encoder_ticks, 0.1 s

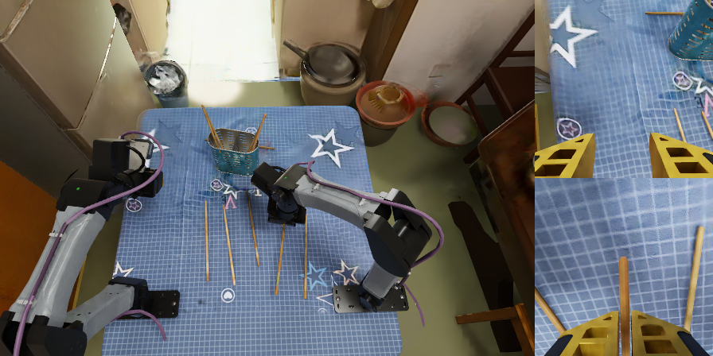R joints 48 99 68 -58 2 57, 210 -86 64, 3 0 -100, -17 -99 0, 3. L joints -8 62 60 -51 0 0, 284 267 208, 60 -9 -80, -15 -99 0, 33. Camera -110 -19 920, 47 -2 -88, -3 -100 1
2591,3171,2825,1384,2068,2700,3,1952,2754,2729,1471,2048,2048,33

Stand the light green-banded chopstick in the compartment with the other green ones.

2598,3161,2875,1364,2123,2681,0,1952,2754,2729,1471,2048,2048,33
